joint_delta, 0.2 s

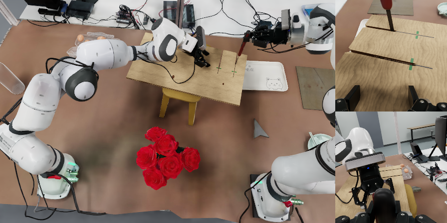R joints -5 7 1 -114 77 103 -112, 602 -325 408, 14 94 -30, 97 -19 -13, 31. L joints -31 52 -26 -68 -23 150 62, 575 -172 257, 7 -74 -67, -100 -9 0, 71. Camera -206 -18 1196, 44 3 -90, 9 -100 2

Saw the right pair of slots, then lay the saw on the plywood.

R501444500486485495506469 L498514503510504496503499
